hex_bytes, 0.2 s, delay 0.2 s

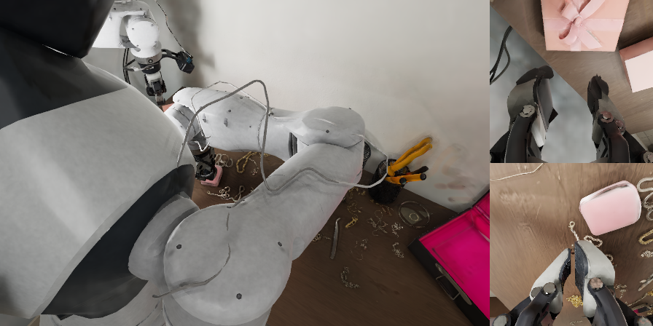R -109 773 525, 0 100 4, 57 -3 82, 3. L -265 753 809, 0 100 0, 38 0 -92, 33. Camera 846, 0 80 59, 100 0 0

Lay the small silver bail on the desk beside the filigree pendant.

8DA8C880C7F880CA38FFF800800800800800800B7D
